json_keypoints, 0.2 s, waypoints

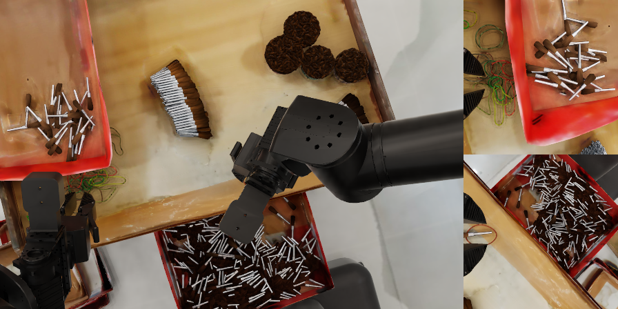R 366 15 61, -13 13 -98, 68 73 1, 23. L 401 301 60, 40 -11 -91, -26 -97 0, 14. Camera 371 64 1062, 4 -2 -100, -26 -97 1
{"right": {"points": [382.1, -0.8, 178.5, 351.8, -0.3, 60.4, 380.7, 30.9, 60.8]}, "left": {"points": [352.3, 313.7, 169.4, 396.2, 284.4, 60.3, 404.9, 316.9, 60.3]}}

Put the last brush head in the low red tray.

{"right": {"points": [393.3, -5.6, 178.7, 363.5, -8.1, 60.5, 391.6, 25.0, 60.6]}, "left": {"points": [352.1, 313.4, 169.4, 396.0, 283.9, 60.3, 404.9, 317.1, 60.3]}}
